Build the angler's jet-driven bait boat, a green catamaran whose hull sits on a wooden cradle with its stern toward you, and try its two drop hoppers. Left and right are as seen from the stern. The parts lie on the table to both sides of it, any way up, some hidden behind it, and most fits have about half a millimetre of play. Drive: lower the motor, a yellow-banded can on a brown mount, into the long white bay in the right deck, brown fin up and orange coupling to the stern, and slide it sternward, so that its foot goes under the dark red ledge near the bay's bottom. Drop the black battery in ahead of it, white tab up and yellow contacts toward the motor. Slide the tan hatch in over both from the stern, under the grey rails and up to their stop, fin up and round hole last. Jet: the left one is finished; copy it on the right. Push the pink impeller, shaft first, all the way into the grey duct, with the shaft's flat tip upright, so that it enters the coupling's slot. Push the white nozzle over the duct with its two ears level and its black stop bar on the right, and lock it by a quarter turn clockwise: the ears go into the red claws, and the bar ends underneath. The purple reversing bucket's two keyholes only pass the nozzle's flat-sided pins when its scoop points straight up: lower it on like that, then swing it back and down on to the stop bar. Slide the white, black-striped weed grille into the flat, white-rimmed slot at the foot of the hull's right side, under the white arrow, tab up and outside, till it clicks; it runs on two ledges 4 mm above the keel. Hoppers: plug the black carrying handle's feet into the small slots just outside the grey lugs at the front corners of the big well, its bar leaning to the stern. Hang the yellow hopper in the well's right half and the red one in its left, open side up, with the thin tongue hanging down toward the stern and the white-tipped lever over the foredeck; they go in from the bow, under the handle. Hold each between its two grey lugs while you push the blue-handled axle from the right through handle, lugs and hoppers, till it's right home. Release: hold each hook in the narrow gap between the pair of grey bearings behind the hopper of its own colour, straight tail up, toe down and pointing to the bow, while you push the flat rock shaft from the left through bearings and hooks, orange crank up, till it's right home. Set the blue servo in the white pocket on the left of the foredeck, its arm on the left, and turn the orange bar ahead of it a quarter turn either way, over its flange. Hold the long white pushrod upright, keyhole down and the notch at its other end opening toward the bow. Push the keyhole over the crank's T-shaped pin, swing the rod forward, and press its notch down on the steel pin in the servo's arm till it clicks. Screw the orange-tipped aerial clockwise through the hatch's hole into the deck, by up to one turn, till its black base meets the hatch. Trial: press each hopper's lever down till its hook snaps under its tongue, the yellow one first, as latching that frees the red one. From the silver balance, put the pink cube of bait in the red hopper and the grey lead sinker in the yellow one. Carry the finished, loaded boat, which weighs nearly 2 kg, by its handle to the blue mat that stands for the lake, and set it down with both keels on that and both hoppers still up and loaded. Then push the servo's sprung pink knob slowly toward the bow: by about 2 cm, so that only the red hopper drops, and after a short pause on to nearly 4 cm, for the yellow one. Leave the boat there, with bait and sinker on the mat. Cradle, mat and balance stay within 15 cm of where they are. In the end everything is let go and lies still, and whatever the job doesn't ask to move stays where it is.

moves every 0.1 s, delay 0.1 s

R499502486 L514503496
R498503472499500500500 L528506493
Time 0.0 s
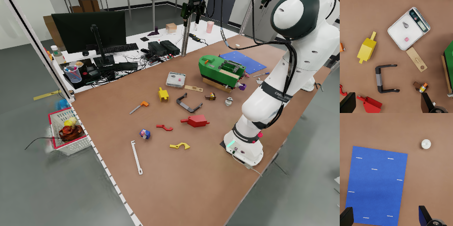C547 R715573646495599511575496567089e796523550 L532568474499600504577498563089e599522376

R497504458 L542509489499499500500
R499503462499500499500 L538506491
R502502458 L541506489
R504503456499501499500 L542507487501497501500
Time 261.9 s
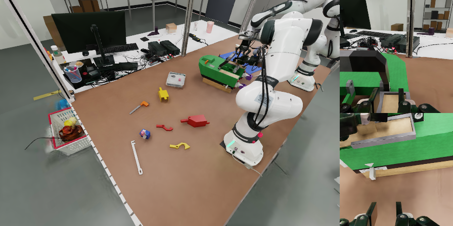C547 R669654561473581448424515563030e764534531 L642639534423527558559499580030e633550420

R534498488507506487500 L506457486498498501508
R538498489508507485500 L504451489497499501508
R539499490509507484500 L497446495496499501506
R536499488509507486500 L491442499495499501500
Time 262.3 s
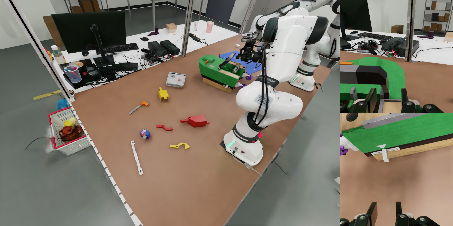C547 R679656558484589457429520567030e772529531 L645631533423526558559497581038e632546417

R533499489509507488500 L486442502493499500500
R531499491509508488500 L480446503491500498500
R530499492508508489500 L476450504489501496500
R529499493508508489500 L473452503487502495500
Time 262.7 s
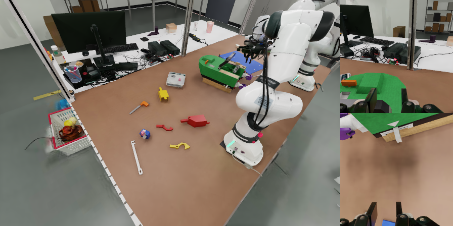C547 R689657555496595468434522572030e779526532 L640616535422528556558499581038e629541412

R520498496506507493500 L481464500489502496500
R519499496506507493500 L480467496489503496500
R521500497507507492500 L478470494488504496500
R524501496509508490500 L472469493487504496500
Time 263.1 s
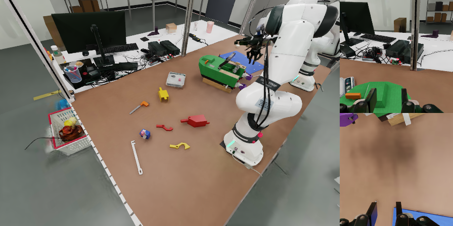C547 R697659553504597476439522576030e784524534 L632606537424536554558503581038e624536407

R517500497507507493500 L478473492490504497500
R517500497507507493500 L474473490490504496500
R519501499509507492500 L472475488489505496500
R523502499510508491500 L466474487487505495500
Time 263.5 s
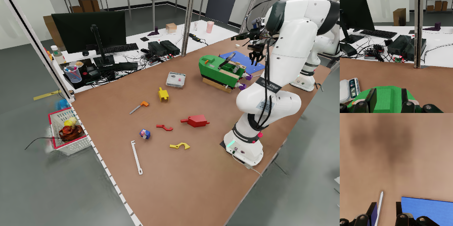C547 R703660552512598484443520580030e786523535 L623600537426544552560506580038e620532402

R518501498507507493500 L474478488490505497500
R519501497508507492500 L472478487490505497500
R520502499509507491500 L470480485490505497500
R523503499511508489500 L465480484488506496500
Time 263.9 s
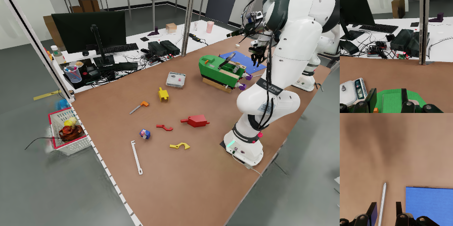C547 R708662551518598493447516584030e788523536 L612596536430551549562510578038e616529397

R518501499509507491500 L473482487491505497500
R518503501510507491500 L470482486491505496500
R519505503512507490500 L469484485490506496500
R521508505514507489500 L465485484489507495500
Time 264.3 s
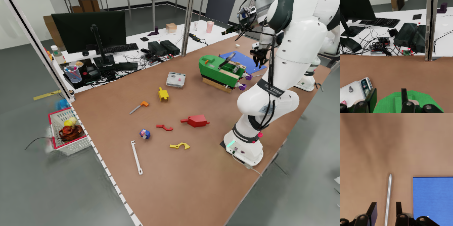C547 R714664549525597500451513586030e787523534 L601593534433558546564513576038e613526392

R516507506512506491500 L473486486491506496500
R515510508513506491500 L472487486491506496500
R515513510515507490500 L471488485491507496500
R517516511517507489500 L466489484490508495500
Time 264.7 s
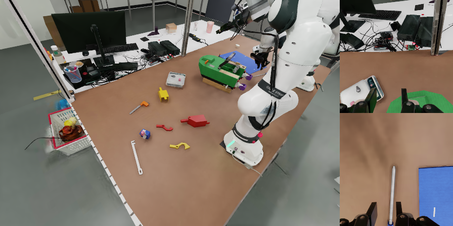C547 R719667548532594507455509589030e785524530 L590591532437565543567516573038e611525388

R512512511514506491500e477510475 L475490486492507497500
R507507510511505494500e483508483 L473490485492507496500
R502501510507504496500 L472492485491507496500
R498496512505504498500 L467493484490508495500
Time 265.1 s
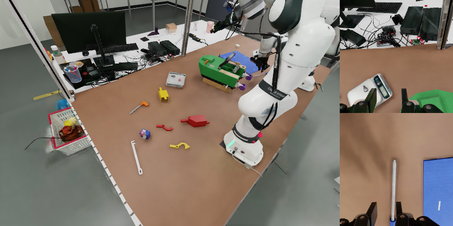C547 R723671548538591515457503590030e780526524 L579590529442571540570518570038e609524385

R497494512504504498500 L476492487493507496500
R497494511504504498500 L474493487493507496500
R498495508503504498500 L473495486492508495500
R499498505503502499500 L468496484491509494500
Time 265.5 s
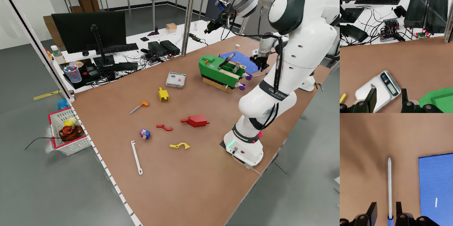C547 R723670550539590516459501591030e780526524 L568590525447577536572520566038e607523384

L477494488494508496500
L475495488494508496500
L475497488493508495500
L470498486492509494500
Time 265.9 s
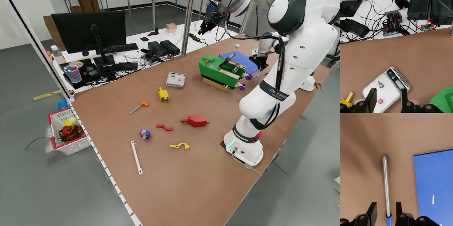C547 R722670551540590518460500592030e779527523 L557592521452582532576520562038e605523383

L477496490494508496500
L475497491494508495500
L475499492494509495500
L470502491493509494500
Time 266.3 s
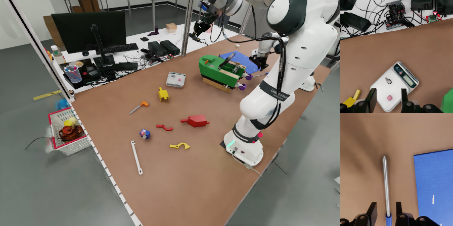C547 R722670551541590518460499592030e779527523 L547594516457586528579520558038e603523383

L477500495494508495500
L476503496494508494500
L475506495493509494500
L471508492492509493500
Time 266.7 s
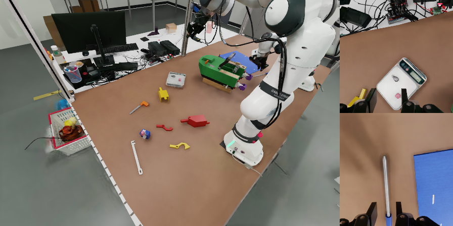C547 R722670551541590518460499592030e779527523 L537596512462589526582519554038e601524383

L478505495493508494500
L478506494493508494500
L477508493493509493500
L473512491492509492500
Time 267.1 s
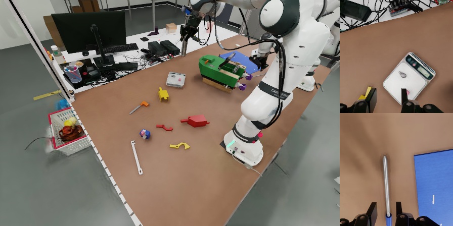C547 R722670551541590518460499592030e779527523 L527601509468592522585518550038e597525386

L480507495494508494500
L479510495494508494500
L480512494494509493500
L477516491493509492500
